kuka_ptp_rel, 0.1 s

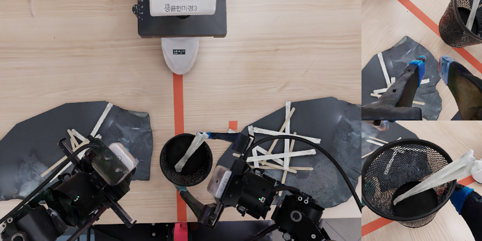R joints -5 35 -31 88 10 31 6, 234 -21 129, 41 82 -40, 89 -45 0, 87. L joints -5 -48 34 114 -41 -10 49, 245 81 151, 37 -48 -79, -77 -64 3, 16. Camera 299 -10 706, 1 0 -100, -4 -100 0

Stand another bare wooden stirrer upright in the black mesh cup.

R: GRIP(45.8)
L: PTP_REL {A1 -4.62, A2 1.59, A3 2.21, A4 -5.77, A5 -0.45, A6 -3.19, A7 5.34}
L: GRIP(14.2)
